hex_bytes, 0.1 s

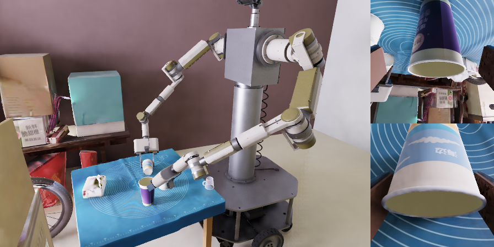R -230 751 1316, 13 70 -70, -98 0 -17, 66. L -130 646 964, -53 72 46, -65 1 -76, 84. Camera 783, 0 34 94, 100 0 0

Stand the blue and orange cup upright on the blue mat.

8157F97CD8117FD7EF4C58037C27F48368317D4000
